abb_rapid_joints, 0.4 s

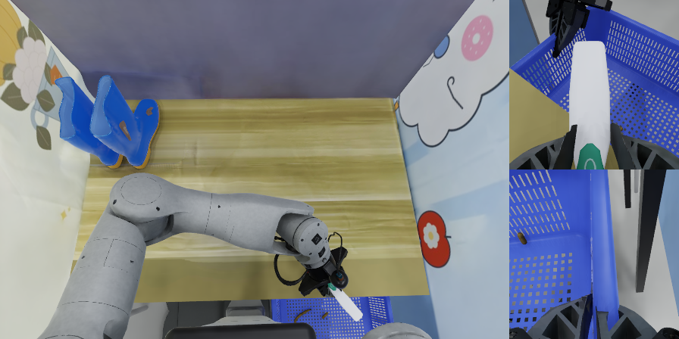R joints -151 -92 141 -84 13 -10 61, -30 -405 -71, 67 13 -73, -1 -98 -19, 2. L joints 29 -89 15 -92 -30 21 -44, 84 -235 64, -53 -45 -72, -65 76 0, 26. Camera 142 -8 856, 33 -3 -94, -3 -100 2
T_ROB_R: MoveAbsJ [-150.6,-91.6,140.8,-84.2,12.8,-10.1,61.1], vmax, fine, tool0;
T_ROB_R: g_MoveTo 2.4;
T_ROB_L: MoveAbsJ [28.6,-89.3,15.3,-91.8,-29.7,21.4,-43.6], vmax, fine, tool0;
T_ROB_L: g_MoveTo 25.6;

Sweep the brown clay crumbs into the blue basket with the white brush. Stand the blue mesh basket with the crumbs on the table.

T_ROB_R: MoveAbsJ [-151.9,-91.5,141.7,-79.9,14.2,-14.6,63.4], vmax, fine, tool0;
T_ROB_R: g_MoveTo 0.0;
T_ROB_L: MoveAbsJ [27.6,-83.6,13.8,-92.0,-30.5,20.0,-43.6], vmax, fine, tool0;
T_ROB_L: g_MoveTo 0.0;
